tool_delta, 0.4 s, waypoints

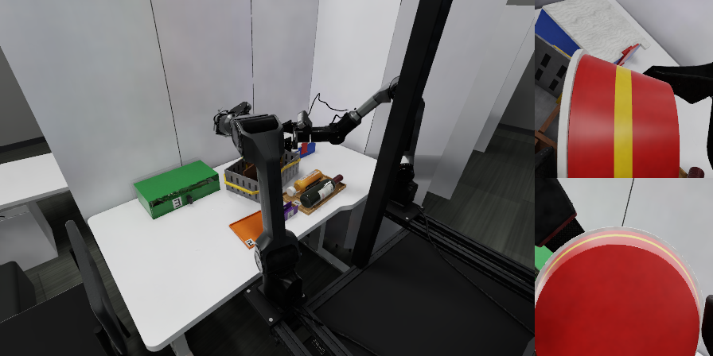R 36 420 943, -99 8 12, 9 -22 97, 86. L -15 398 911, 49 45 75, 81 -55 -20, 79. Camera 662, 0 54 84, 100 0 0

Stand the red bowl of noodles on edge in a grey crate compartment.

R500500500500500500497 L504494525501501500501
